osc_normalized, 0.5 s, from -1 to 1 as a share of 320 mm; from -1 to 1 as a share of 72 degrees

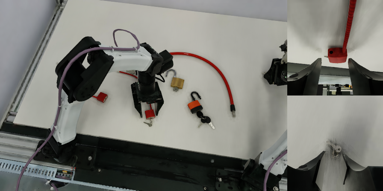R 449 -414 26, 75 27 -61, 32 -95 -2, 27. L 204 47 25, -18 -4 -98, 34 -94 -2, 50. Camera -197 6 867, 48 7 -87, 16 -99 1

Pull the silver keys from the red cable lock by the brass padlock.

[-0.156, 0.200, 0.170, -0.001, -0.002, -0.002, 0.37, -0.002, 0.000, -0.016, -0.003, -0.004, -0.009, -0.13]
